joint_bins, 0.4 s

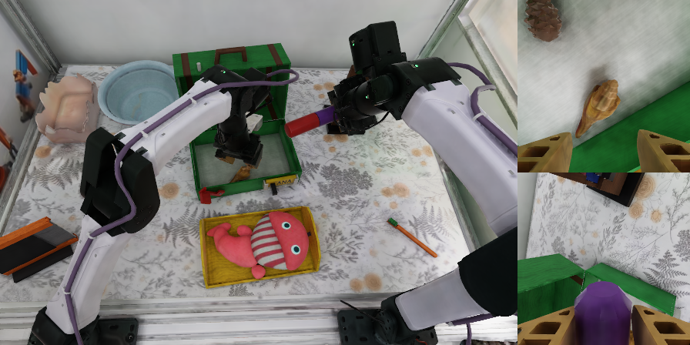R joints 15 94 89 -52 6 81, 409 -215 217, 52 4 -85, -79 -35 -50, 33. L joints -38 139 130 -78 6 -17, 370 -6 75, -5 -13 -99, -35 -93 14, 43. Camera -5 1 702, 48 -7 -88, -4 -100 6

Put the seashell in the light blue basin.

128 128 128 128 128 128 0 131 138 136 133 138 173 119
